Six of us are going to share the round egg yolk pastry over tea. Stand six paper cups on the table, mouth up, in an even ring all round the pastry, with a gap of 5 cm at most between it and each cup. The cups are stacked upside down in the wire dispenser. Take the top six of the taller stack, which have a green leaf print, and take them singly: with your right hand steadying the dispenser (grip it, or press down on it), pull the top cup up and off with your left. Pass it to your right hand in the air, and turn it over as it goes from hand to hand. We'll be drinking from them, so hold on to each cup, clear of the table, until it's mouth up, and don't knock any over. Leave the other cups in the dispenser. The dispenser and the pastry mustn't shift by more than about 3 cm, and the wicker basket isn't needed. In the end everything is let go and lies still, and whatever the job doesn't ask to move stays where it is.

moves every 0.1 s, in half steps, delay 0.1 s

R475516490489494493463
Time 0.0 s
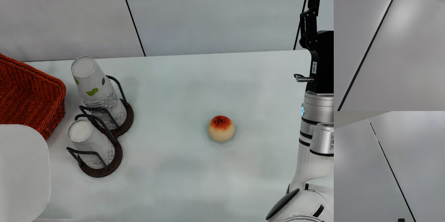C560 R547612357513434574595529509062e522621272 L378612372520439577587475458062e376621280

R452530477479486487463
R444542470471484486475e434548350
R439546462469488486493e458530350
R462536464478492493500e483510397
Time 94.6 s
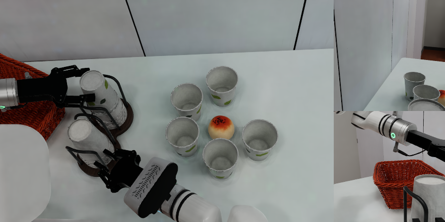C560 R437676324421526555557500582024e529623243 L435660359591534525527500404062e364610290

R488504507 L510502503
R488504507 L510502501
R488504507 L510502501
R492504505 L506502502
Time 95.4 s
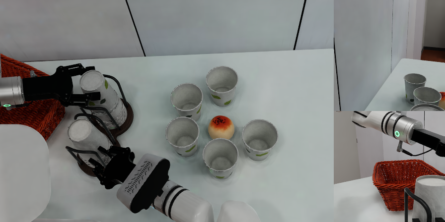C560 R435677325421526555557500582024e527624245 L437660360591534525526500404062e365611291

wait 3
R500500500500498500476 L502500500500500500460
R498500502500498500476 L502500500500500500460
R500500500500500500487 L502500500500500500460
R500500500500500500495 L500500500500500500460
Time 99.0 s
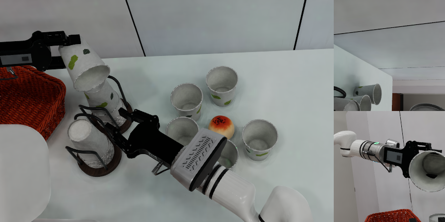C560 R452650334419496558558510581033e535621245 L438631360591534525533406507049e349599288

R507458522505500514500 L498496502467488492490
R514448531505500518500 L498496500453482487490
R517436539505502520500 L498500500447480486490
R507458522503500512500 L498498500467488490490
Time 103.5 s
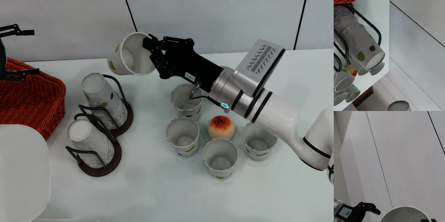C560 R472625356418485556552524582003e549609266 L420625355591534525505433575062e339589282

R540526501493498486498 L490500497
R550536501489498483498 L490502497
R567542506488500477498 L486502497
R540526501493500484498 L490500497
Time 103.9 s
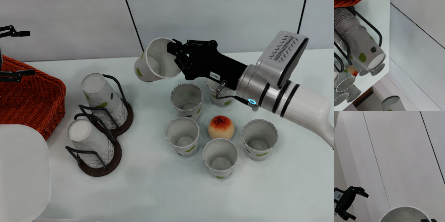C560 R481631357417498556553524581003e555603267 L418625355591534525505433575062e339588282

R540526501493502486498 L490500497
R548536501489502483498 L490500495
R565544506488504477498 L486502495
R542528505493502484498 L490502497
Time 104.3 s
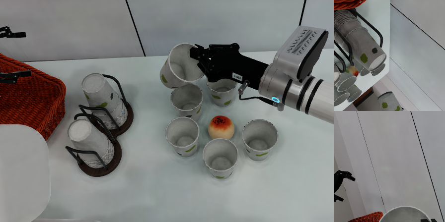C560 R491637358418511556557524578003e559598267 L416624354591534525505433575062e338588281

R542528503493504486498 L490502497
R550536503489506483498 L490500497
R567544506486510477498 L486500497
R540526501493506486498 L492500497
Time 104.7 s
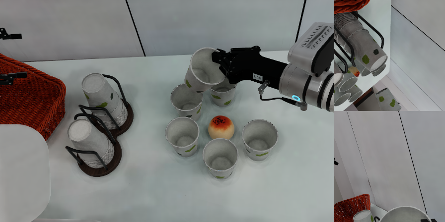C560 R501644359423524558563522574003e562593267 L415625354591534525505434575062e338588281

R538524501493506486498 L490502497
R552536501489510483498 L488502495
R562538504489514481498 L486500495
R556544502487514481498 L486500495
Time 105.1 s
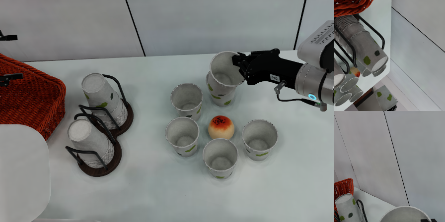C560 R510650360430536561570520569003e564588266 L413625353591534525505434575062e338588280

R554552502485516479498 L484500495
R546546501489514483498 L488502495
R538548501489516483498 L486502495
R536562500485520483498 L484502495
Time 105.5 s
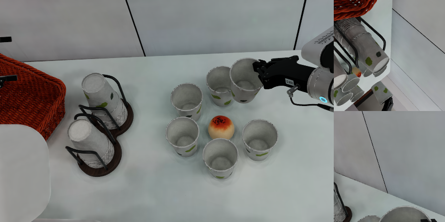C560 R520659361442550565580516558003e566585265 L410625352591534525505433575062e337587280

R526550498489516485498 L486500497
R516546501493508490498 L490500495
R508548499496504494498 L490500495
R506552498496504496498e484536501 L490502497
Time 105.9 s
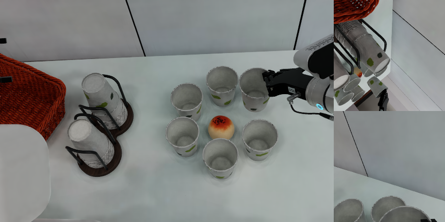C560 R526670361454559566586513549003e566585266 L408625352591534525505434575062e337587279

R498542498496504498498 L492500497
R500530496 L494500496
R498524496 L492500497
R500522498 L492500499
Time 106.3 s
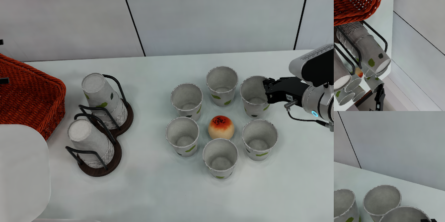C560 R527677361456561566588512547003e563590266 L406625351591534525505434575062e337587279

R496520496 L494500498
R496516496 L494500496
R496516496 L494500496
R498516498 L494502498
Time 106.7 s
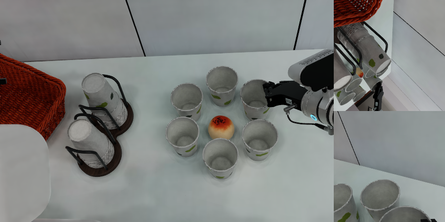C560 R527680361456561566588512547003e562593267 L405624351591534525505434575062e337586279

R498516498 L496502498
R498512498 L496500498
R494506498
R496502498
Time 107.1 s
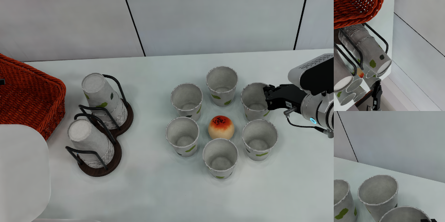C560 R527683361456561566588513546003e561595267 L404625351591534525504434575062e336586279

hold
hold
R498500498500498500523
R498498498500498500523
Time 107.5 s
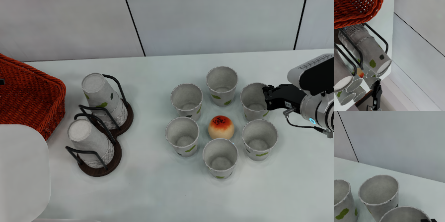C560 R527683361456561566587513547007e561595267 L404625351591534525505434575062e336586279

R504482494500500498517
R507466489
R523446478
R532434472
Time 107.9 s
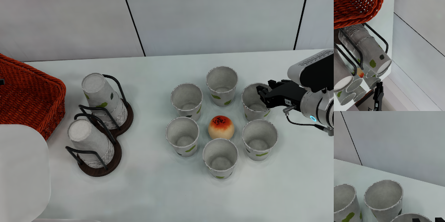C560 R526677360455561566587513547024e563591265 L404625351591534525504434575062e336586279

R540426467
R546424465
R546434467
R542444469
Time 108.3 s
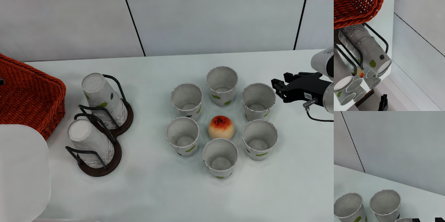C560 R533662354456561566587512547024e570578258 L404625351591534525504434575062e336586279

R525472480
R509492491
R500502496
R498502496
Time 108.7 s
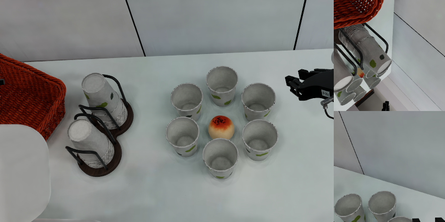C560 R537657351457561566588512547024e571572255 L404625351591534525504434575062e336586279

hold
hold
hold
hold
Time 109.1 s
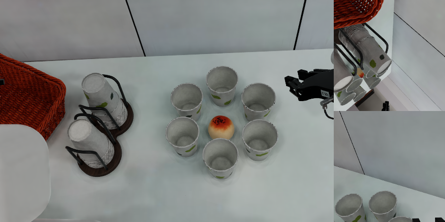C560 R536657351456561566588512547024e571572255 L404625351591534525504434575062e336586279

hold
hold
hold
hold
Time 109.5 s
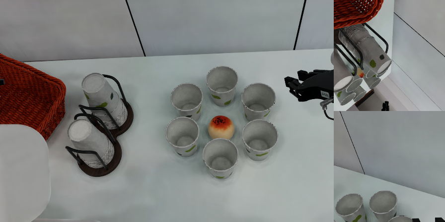C560 R536657351456561566588512547024e571572255 L404625351591534525504434575062e336586279

hold
hold
hold
hold
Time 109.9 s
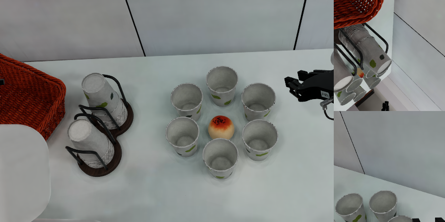C560 R536657351456561566588512547024e571572255 L404625351591534525504434575062e336586279

done
